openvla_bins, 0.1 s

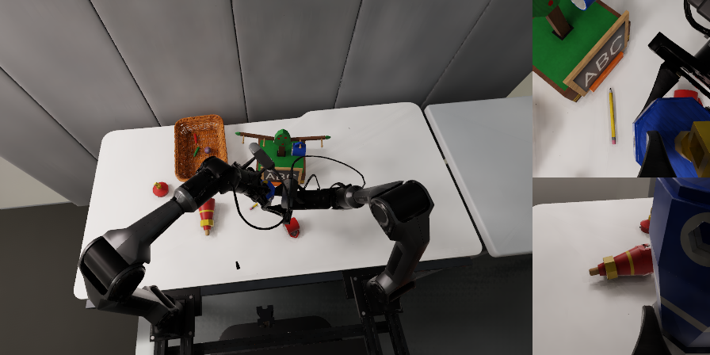R 1 71 905, -92 5 38, 14 -88 46, 43. L -10 25 812, 42 14 90, 60 70 -39, 35. Camera 982, -1 -47 -88

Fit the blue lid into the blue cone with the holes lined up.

128 128 128 128 128 128 76 125 127 123 128 128 128 90
